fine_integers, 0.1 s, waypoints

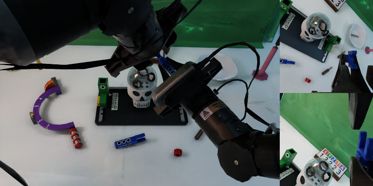R 376 -30 219, 89 46 -2, 39 -73 56, 14. L 350 0 276, 58 -27 -77, 39 -73 55, 26. Camera 17 30 537, 67 -1 -75, 1 -100 3
37550,-3044,21907,18801,11240,21404,1391,34987,50,27618,24670,7771,6853,2641

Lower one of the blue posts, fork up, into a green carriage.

37552,-3067,21880,18801,11240,21404,0,35994,-539,26218,24639,7714,6977,2644
